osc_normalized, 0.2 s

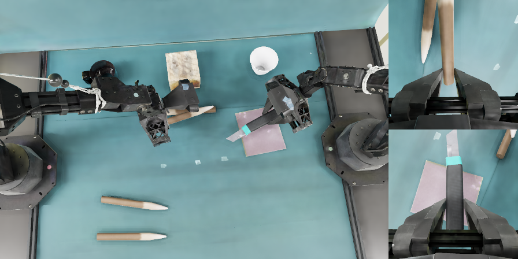R 96 -221 72, -17 52 -84, 92 39 5, 26. L 103 81 59, 1 -8 -100, -97 -24 0, 16. Camera -184 -9 965, 28 -1 -96, -7 -100 -1

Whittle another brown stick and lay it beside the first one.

[-0.005, -0.013, -0.087, 0.006, 0.017, 0.063, 1.00, 0.036, 0.002, -0.080, 0.040, -0.002, -0.207, 0.99]
